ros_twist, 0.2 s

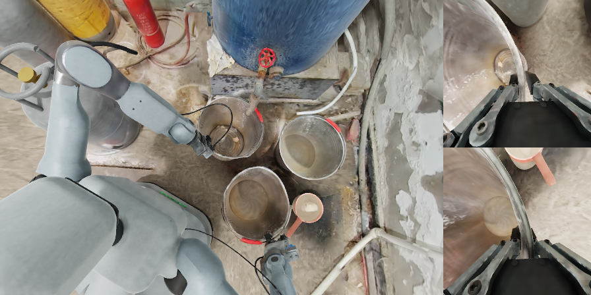R 134 -490 257, 23 4 -97, -65 -74 -19, 8. L 359 -44 310, 11 -28 -95, -90 38 -21, 16. Camera 225 -186 1325, 16 9 -98, 49 -87 0

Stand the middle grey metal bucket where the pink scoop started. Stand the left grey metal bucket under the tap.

right_twist: {linear: {x: -0.016, y: -0.016, z: -0.017}, angular: {x: -0.01, y: 0.03, z: -0.02}}
right_gripper: {position: 0.000}
left_twist: {linear: {x: 0.094, y: -0.001, z: -0.056}, angular: {x: 0.02, y: 0.00, z: -0.37}}
left_gripper: {position: 0.000}
